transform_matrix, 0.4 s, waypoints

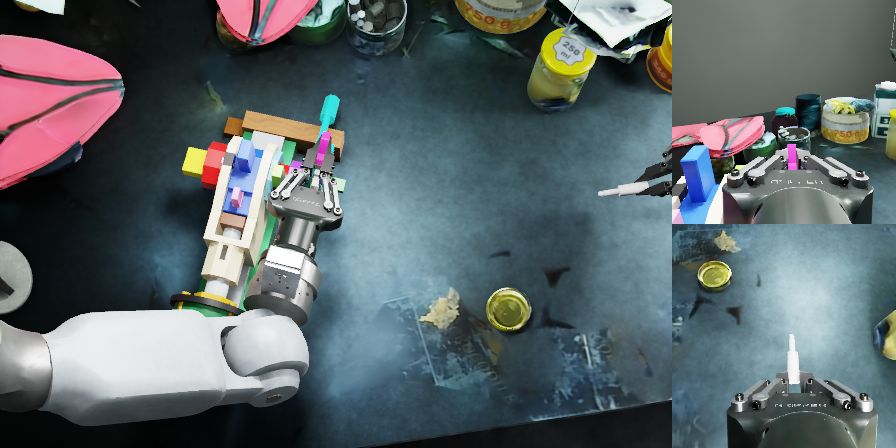R 425 -465 72, 13 44 -89, 99 -13 8, 13. L 548 -62 164, 87 -44 -23, -46 -88 -6, 10. Camera 91 33 1278, 30 -7 -95, -23 -97 0
right matrix: 0.079 0.988 0.131 0.425 0.889 -0.129 0.438 -0.465 0.450 0.081 -0.889 0.072; gripper: 0.013
left matrix: 0.180 -0.462 0.868 0.548 -0.160 -0.885 -0.437 -0.062 0.971 -0.060 -0.233 0.164; gripper: 0.010

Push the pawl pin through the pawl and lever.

right matrix: -0.147 0.894 0.423 0.469 0.906 -0.050 0.420 -0.303 0.397 0.445 -0.803 0.090; gripper: 0.000
left matrix: 0.178 -0.463 0.868 0.548 -0.160 -0.884 -0.439 -0.062 0.971 -0.061 -0.232 0.163; gripper: 0.000
